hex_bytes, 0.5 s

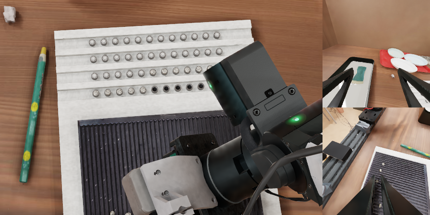R 42 685 118, -67 71 -23, -36 -4 93, 14. L -254 552 242, -3 9 100, 99 -11 4, 95. Camera 730, 7 94 33, 100 -7 0

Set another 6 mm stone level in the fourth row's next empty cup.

7F98037FF7F97FB7F7D8D800800800800800800000
